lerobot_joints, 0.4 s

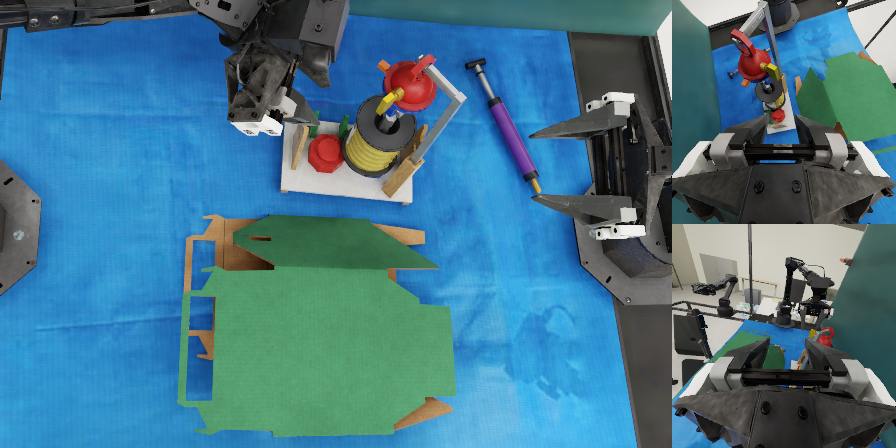R joints 1 -52 67 1 -14 -11, -2 -175 311, -1 100 -2, 99 1 17, 56. L joints 25 -8 25 -37 41 64, 100 53 236, -13 -69 -72, -96 27 -10, 38. Camera -249 189 892, 29 -22 -93, -5 -98 21
{"right_j1.pos": 0.8, "right_j2.pos": -51.8, "right_j3.pos": 67.0, "right_j4.pos": 1.1, "right_j5.pos": -13.8, "right_j6.pos": -10.9, "right_grip.pos": 100, "left_j1.pos": 24.5, "left_j2.pos": -8.2, "left_j3.pos": 24.8, "left_j4.pos": -37.2, "left_j5.pos": 41.1, "left_j6.pos": 64.0, "left_grip.pos": 68}

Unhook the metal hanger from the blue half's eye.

{"right_j1.pos": 0.8, "right_j2.pos": -51.8, "right_j3.pos": 67.0, "right_j4.pos": 1.1, "right_j5.pos": -13.8, "right_j6.pos": -10.9, "right_grip.pos": 100, "left_j1.pos": 37.7, "left_j2.pos": 28.3, "left_j3.pos": -11.5, "left_j4.pos": -58.9, "left_j5.pos": 77.8, "left_j6.pos": 101.7, "left_grip.pos": 49}
